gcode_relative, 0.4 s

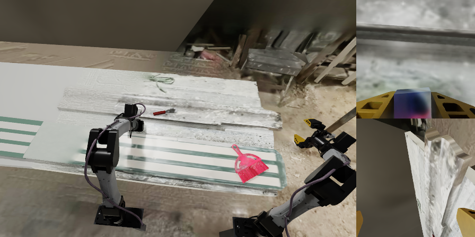R 455 -554 142, 88 34 -32, -38 11 -92, 90. L 475 322 13, 48 1 -88, 2 -100 0, 30. Camera -86 48 951, 56 3 -83, 8 -100 1

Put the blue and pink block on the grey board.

T1 G91 G1 X0.3 Y0.2 Z0.4 A0.0 B0.0 C0.0 S90.0
T2 G91 G1 X15.0 Y-0.8 Z52.4 A0.2 B0.9 C0.1 S0.0
